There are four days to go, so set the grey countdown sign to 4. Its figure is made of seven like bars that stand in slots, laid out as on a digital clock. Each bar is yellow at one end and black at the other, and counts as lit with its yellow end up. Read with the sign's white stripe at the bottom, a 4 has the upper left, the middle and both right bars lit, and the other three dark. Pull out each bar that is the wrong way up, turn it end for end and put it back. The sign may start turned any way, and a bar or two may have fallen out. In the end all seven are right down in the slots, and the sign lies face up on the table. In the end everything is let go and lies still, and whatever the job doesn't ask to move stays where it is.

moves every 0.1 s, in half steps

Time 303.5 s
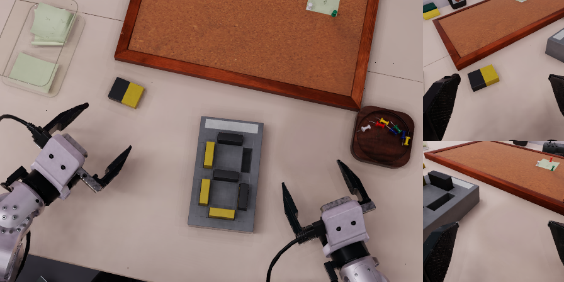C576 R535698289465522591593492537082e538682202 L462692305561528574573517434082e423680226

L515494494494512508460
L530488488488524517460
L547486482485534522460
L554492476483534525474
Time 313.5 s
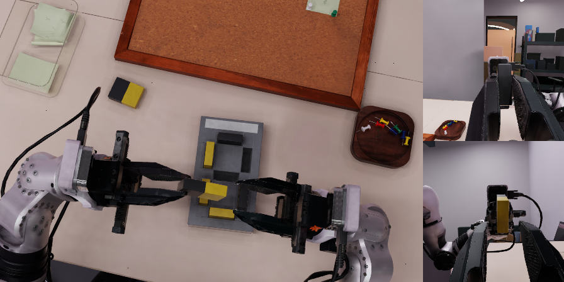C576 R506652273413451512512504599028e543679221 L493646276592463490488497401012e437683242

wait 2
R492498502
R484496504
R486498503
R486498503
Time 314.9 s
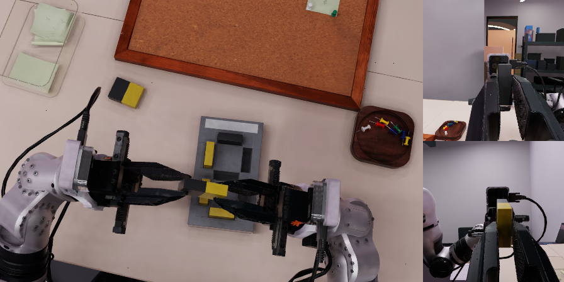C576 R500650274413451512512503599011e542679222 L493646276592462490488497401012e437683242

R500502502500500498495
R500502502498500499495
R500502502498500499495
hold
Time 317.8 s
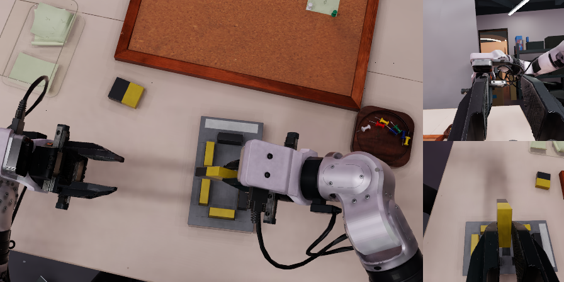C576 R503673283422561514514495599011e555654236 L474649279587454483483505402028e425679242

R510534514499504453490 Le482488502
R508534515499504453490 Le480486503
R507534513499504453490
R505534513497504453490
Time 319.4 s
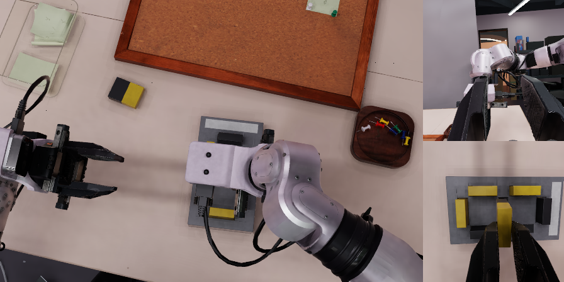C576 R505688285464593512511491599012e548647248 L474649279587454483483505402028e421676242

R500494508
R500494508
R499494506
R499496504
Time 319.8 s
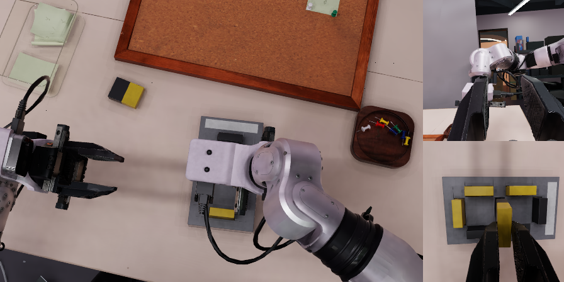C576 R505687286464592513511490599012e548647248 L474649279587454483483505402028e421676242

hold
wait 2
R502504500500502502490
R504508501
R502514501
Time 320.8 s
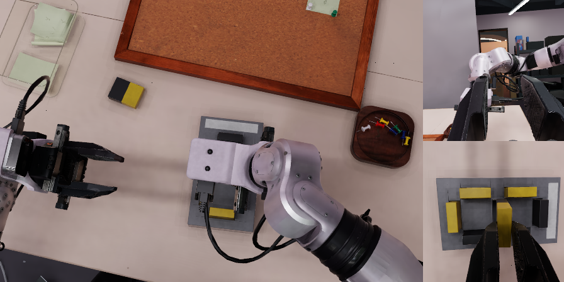C576 R504690287463592514512490599012e548649247 L474649279587454483483505402028e421676242

R501512498
R501508498
R501506498
R501506498
R501506498
R501504498
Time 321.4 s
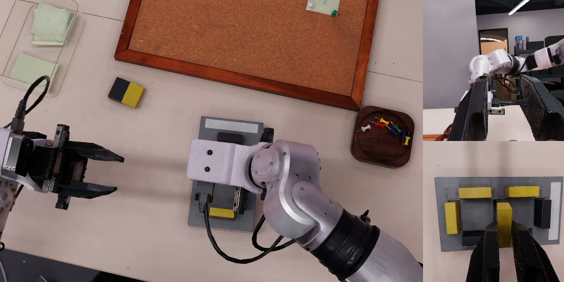C576 R504691287463592514512490599012e548650247 L474649279587454483483505402028e421676242

hold
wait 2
R501504498
R501510498
R501512498
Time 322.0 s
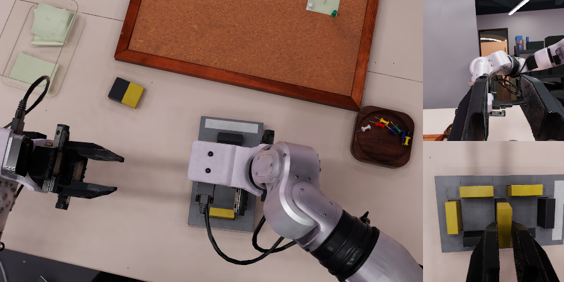C576 R505692287463592514513490599012e548650247 L474649279587454483483505402028e421676242

R501508498
R503504495
R508502490
R506500490
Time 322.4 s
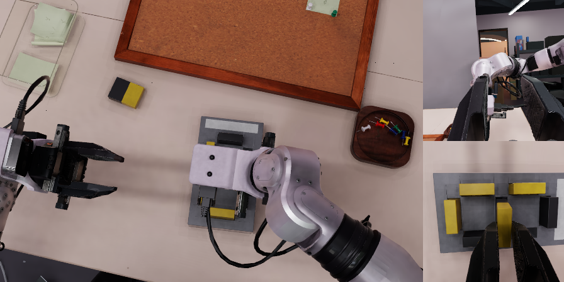C576 R505693286463592515512489599012e548651246 L474649279587454483483505402028e421676243

R506500490
R503500495
R501500496
R500504498
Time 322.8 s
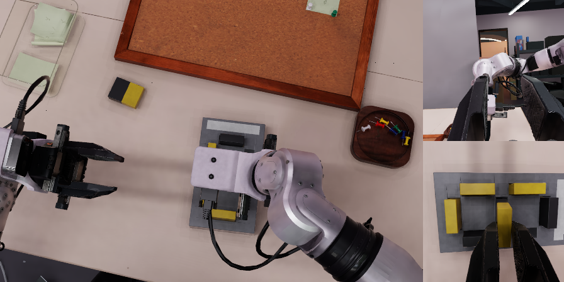C576 R506693286463592515512489599012e549651245 L474649279587454483483505402028e421676243

R500506498
R498512500
R499516502
R499514502
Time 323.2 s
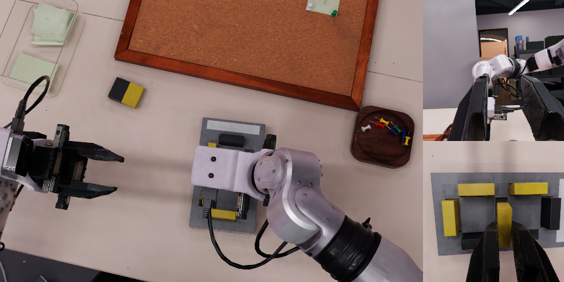C576 R506695286463592514512489599012e549652246 L474649279587454483483505402028e421676243

R498508500
hold
hold
hold
R495508503492500492490
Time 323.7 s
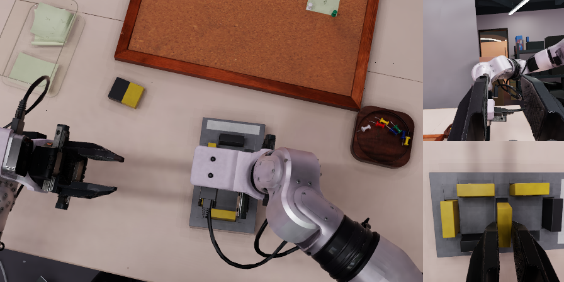C576 R505696286464592514512490599012e548652246 L474649279587454483483505402028e421676243

R493514506484500485490
R498512507486500487490
R499512504489500490490
R499512504489500490490
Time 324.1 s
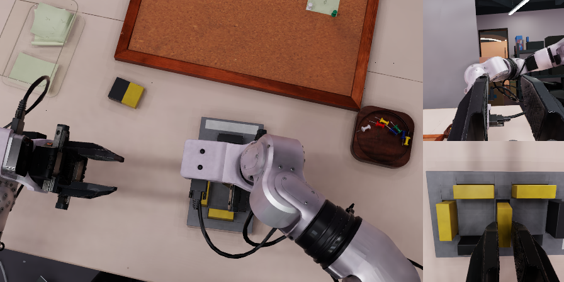C576 R504698287470595506511497599012e544651250 L474649279587454483483505402028e421676243

R499512504489500488490
R501514504494500491490
R501514506
R501512506
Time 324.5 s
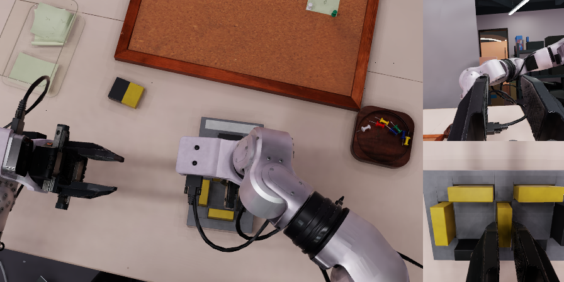C576 R504700287474597502511501599012e541651252 L474649279587454483483505402028e421676243

R501506504500500500514
R501502504502500500512
R500502502500500500509
hold
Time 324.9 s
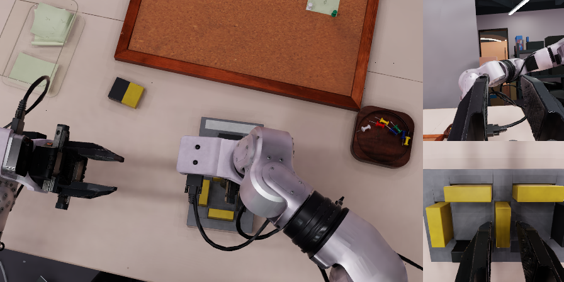C576 R504701288474597502511501599022e541651252 L474649279587454483483505402028e421676242

hold
hold
hold
R498484500
R498472500
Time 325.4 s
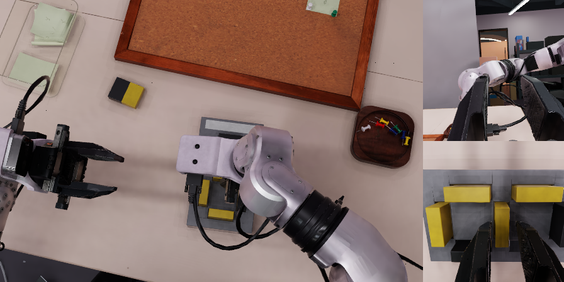C576 R504701288474597502511501599022e541651252 L474649279587454483483505402028e421676242

R500462500
R500458498
R496464474500502510500
R491472455502502516500
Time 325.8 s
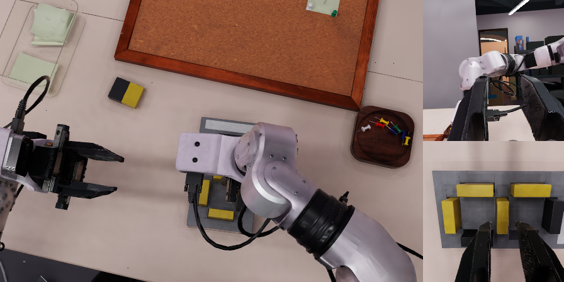C576 R504694286473596503511500599022e542648252 L474649279587454483483505402028e421676242

R490478449502500518500
R486482466503498514500
R489494474503500512500
R492504475500500510500
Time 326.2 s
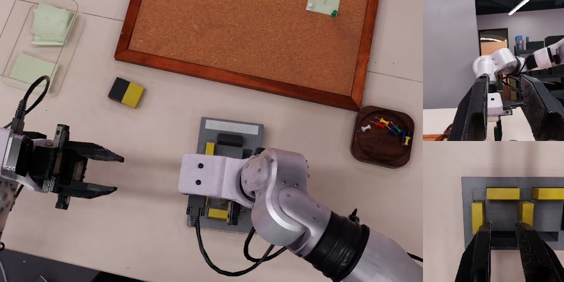C576 R503693280466594504511500599022e547650248 L474649279587454483483505402028e421676242

R494506475500500510500
R495504481502500508500
R496502483502502508500
R496504484502502508500
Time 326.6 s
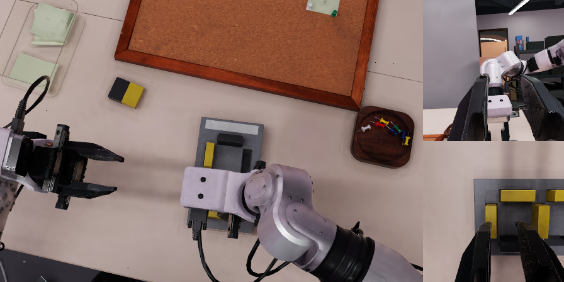C576 R502694276461592504511500599022e549653245 L474649279587454483483505402028e421676242

R496504484500500508500
R496504484499500506500
R497500488
R498500492
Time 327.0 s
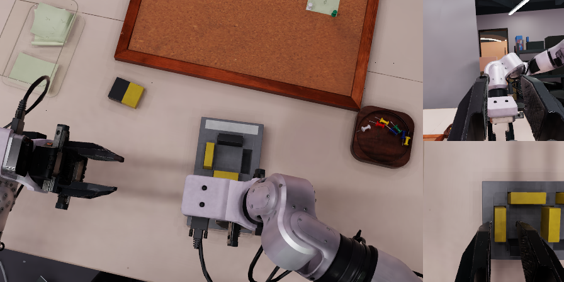C576 R501695274458591504511500599022e550654243 L474649279587454483483505402028e421676242

hold
hold
hold
R501508496500502502500
R501518496500504502500
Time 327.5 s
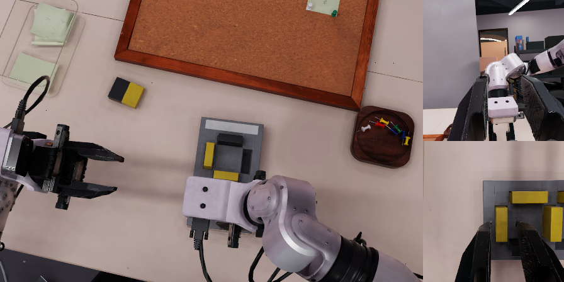C576 R502696273458591505512501599022e550655243 L474649279587454483483505402028e421676242

R501514496
R500512500
R499512502
R500516502
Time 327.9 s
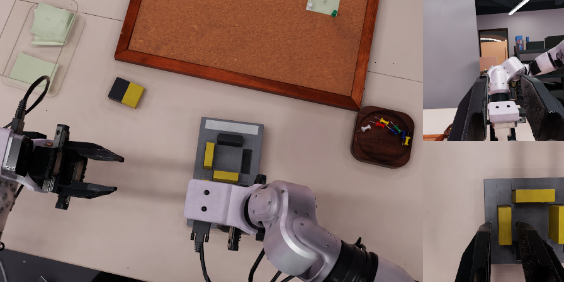C576 R502698273457590505513500599022e550656241 L474649279587454483483505402028e421676242

R500520500
R500518500
R500514500
R500510500
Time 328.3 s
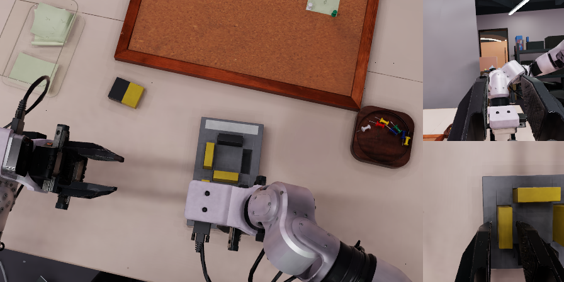C576 R502700273457590505513500599022e550658241 L474649279587454483483505402028e421676242

R498508500500500500483
R498504500500500500483
R500504500500500500492
R500504498500500500495
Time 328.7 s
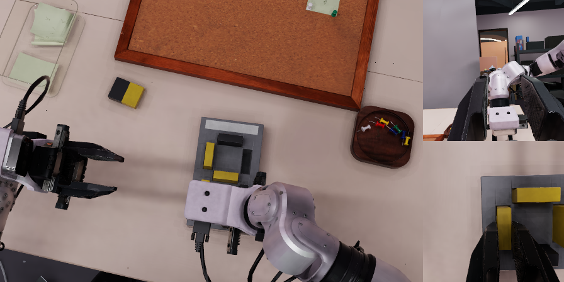C576 R502701273457590506514500599012e550658241 L474649279587454483483505402028e421676242

R500504498498500500495
R500504498498500500495
hold
hold
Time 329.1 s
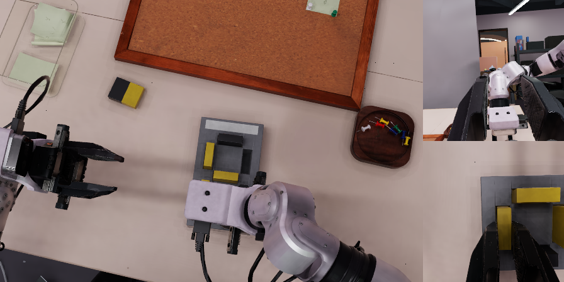C576 R502701273457590506513500599011e550658241 L474649279587454483483505402028e421676242

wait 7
R495490497 L504502499
R491480498 L506502499
R491466498 L508502498
R492454500 L510502498
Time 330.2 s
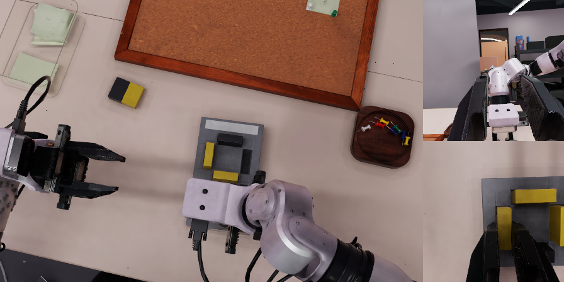C576 R501698273458591505514501599011e550657242 L474649279587454483483505402028e421676242

R493450498 L510502498
R496448499 L509504496
R498448499 L511502495
R498448499500498500490 L511502495e495496503
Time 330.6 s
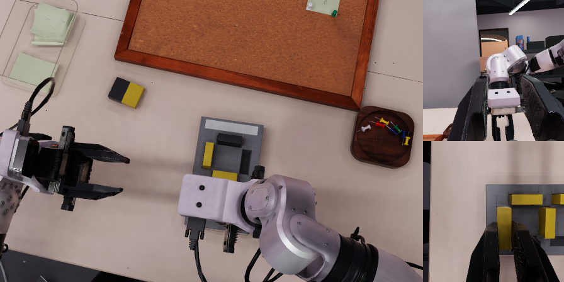C576 R500690273458590505513501599011e550653244 L476650279587454483483505401028e422676242

R500450498502498516490 L512502497e495494503
R498452499506498532490 L511500495
R496450501509498543490 L512498497
R489442505513496546490 L512498497
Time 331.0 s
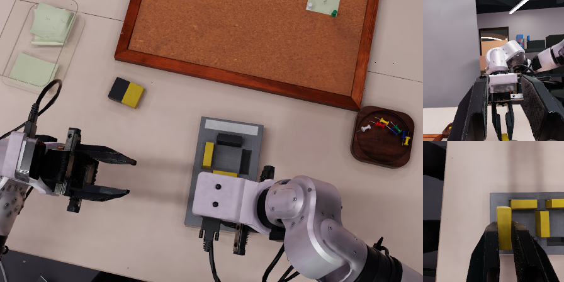C576 R500684273443582506514502599011e553654239 L477650279587454483483504401028e421676243

R491440506514498548490 L511498495
R493440506514498548490 L513498495
R495440505513498546490 L513498495
R495440505513498546490 L514500497
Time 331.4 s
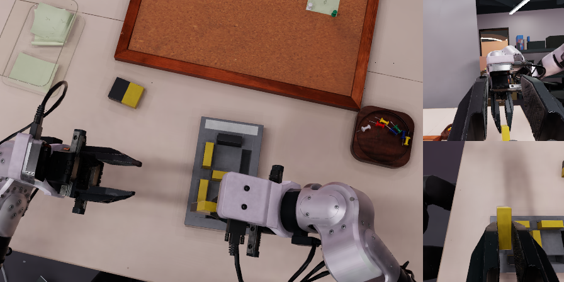C576 R499676273423563510513501599011e555659232 L479650278587454483483504401028e422676242

R497442505513498546490 L514500497
R497442503513498546490 L514498497
R497442503514498548490 L513498495
R498444500512498549490 L515498494
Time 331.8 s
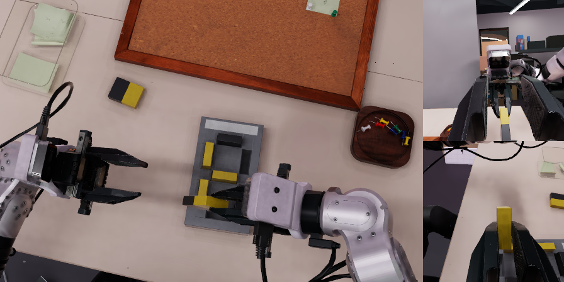C576 R499668273409539513514499599011e555664228 L480650278587454483484504401028e422676243

R500444500511498547490 L515498494e499496506
R500444500511498547490 L516496496e499496506
R500446500511498547490 L513496495
R500450498511498547490 L511494495
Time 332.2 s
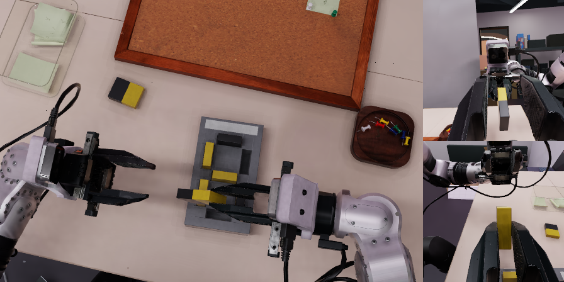C576 R499661274402512515515498599011e552669225 L482650277588455483484504401028e422676243

R501450498511498547490 L511494495
R501452496511498545490 L512494497
R501464496510498531490 L512496497
R501470496509498527490 L510496498
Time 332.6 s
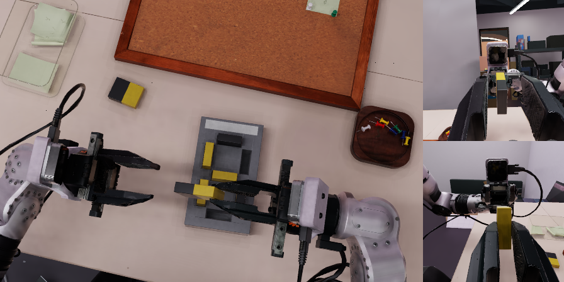C576 R499655274402488516516497599011e548674224 L484650277587454483484504401028e423676243

R501472496508498525490 L509498496
R501472494507498527490 L509496496
R501478494505496519490 L509498496
R501478494505496521490 L509496496
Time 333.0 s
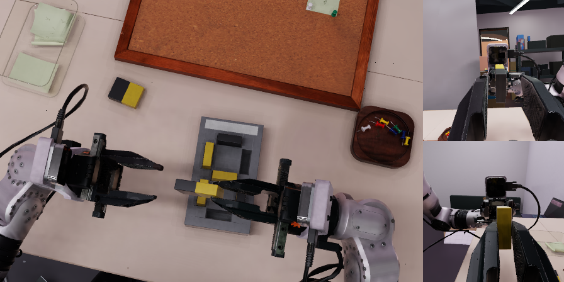C576 R499651274404475516517497598011e545677223 L485650277587454484484504401028e423677244

R501478494506496525490 L510496498
R501474494508498531490 L510496498
R501480494507498521490 L507498496
R499486494505498511490 L505498497
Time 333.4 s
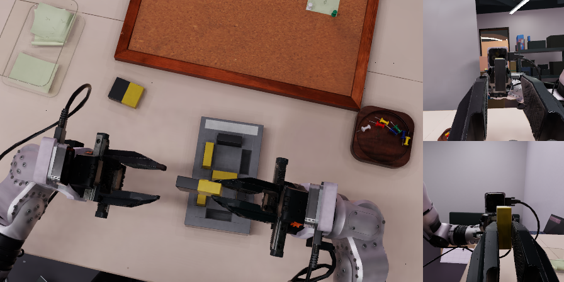C576 R500649274409462515518496598011e542679223 L485649277587454483484504401028e423677244

R499492494 L503498497
R496494493 L503498497
R496494493 L503498497
R496494493
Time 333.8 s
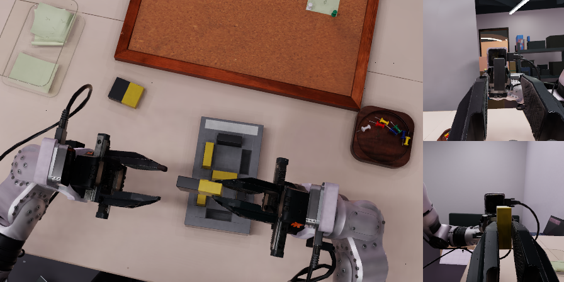C576 R500649274409461515518496598011e542679223 L486649277587454483483505402028e423677244

R497494495
R497496495
hold
hold
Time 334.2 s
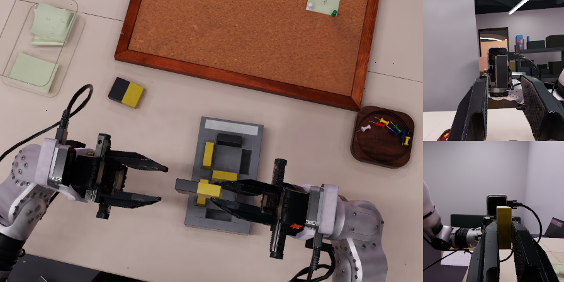C576 R499648273409460514517496598011e542679223 L486649277587454483483505402028e424677244

hold
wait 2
L512498499
L522498499
L527496500
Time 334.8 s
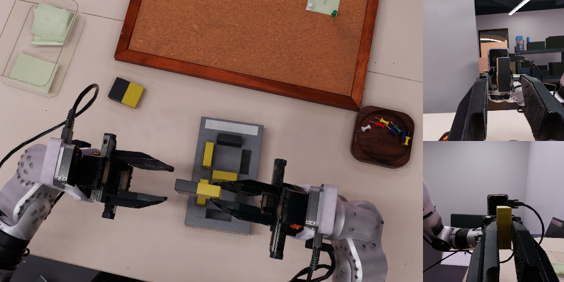C576 R499648273409460514517495598011e542679223 L488649277587453483483505402028e425677245

L518500500
L514500499
L514498497
L516496496
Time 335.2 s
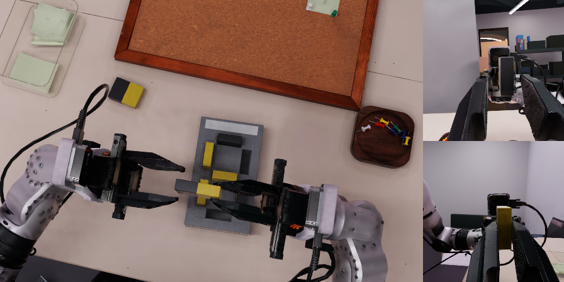C576 R499648273409460514517495598011e542679223 L491648276587454483483505402028e426678245

L517496496
L517496496
L512498497
L506500499500502500478
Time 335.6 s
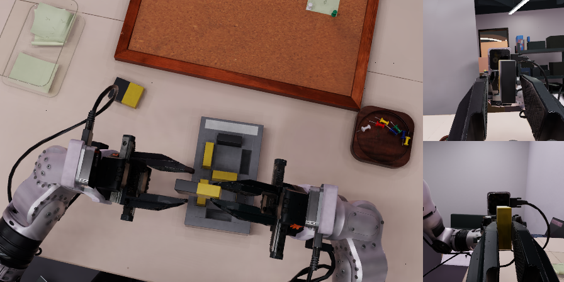C576 R499648273409460514517495598012e542679223 L493648276587454483483505402023e427678246

L502500500500502500478
L500500500500502500489
L500502502500500500495
L500502502500500500495
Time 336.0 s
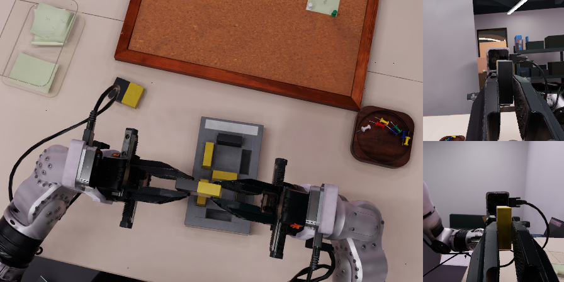C576 R499648274409460514517495598011e542679223 L494647276587454482482505402012e427678246

L500502502500500500495
hold
hold
R500500498500498500517
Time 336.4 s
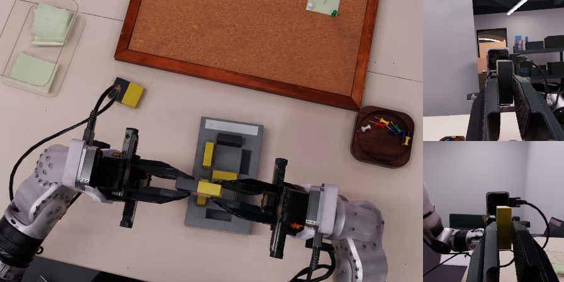C576 R499648274409461514518495598011e542679223 L494648276587454481482505402012e428678246

R500500498500498500517
R514502499500500500513 L493500504
R529506499 L484496502
R547510497 L486508501502500516490
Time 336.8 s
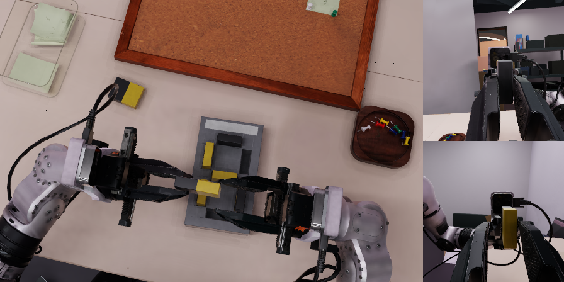C576 R501648272409461512515495599026e543679222 L493648276588455482482505402012e427677247

R559512496 L492520502501498531490
R574508492487504507525 L504530499502500541490
R584504490477506514525 L510532498504500540490
R562500493479506513514e529482468 L510522498502500526490
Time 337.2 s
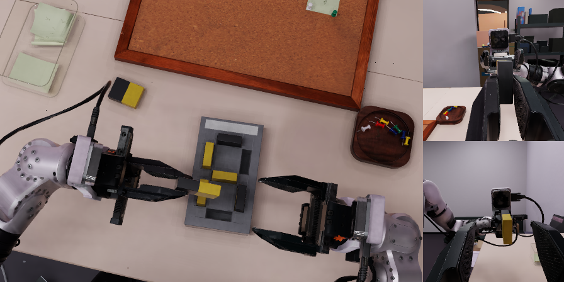C576 R513650270410458516516503599050e547677218 L493653276595476482482502402012e422673249

R560496492477506516500e529480466 L509524496503500528490
R566494490473506517500 L512528497502500533490
R577496487466508521500 L514534497504502542490
R579492487466508523500 L516536498505502544490
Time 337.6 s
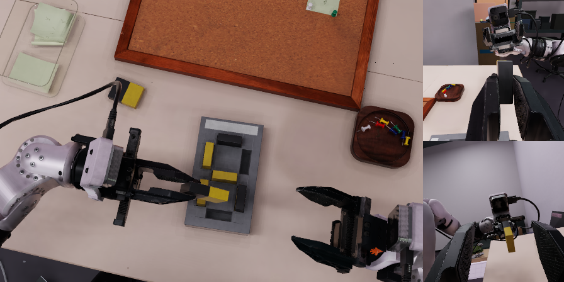C576 R522649268414454524517518597051e551673213 L495657276598493481481500402012e420669251

R571492487466508523500 L514538499503500545490
R564492491466508521500 L514540497503500545490
R542494494479508513500 L512540497503498545490
R525496500489506507500 L512540499503500545490
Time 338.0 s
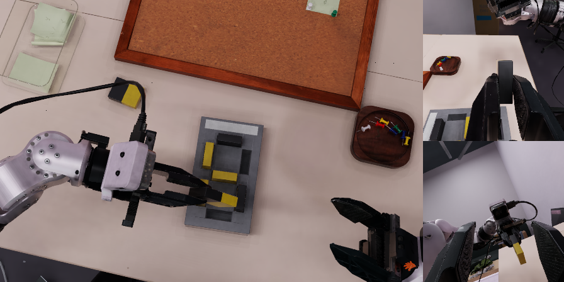C576 R532648266421449535516538591051e554670207 L499664275595522480480497402012e420663257

R513498503 L510542500503498545490
R509500504 L508542500503498547490
R509500502 L506542501503498547490
R507500502 L506542501501498547490
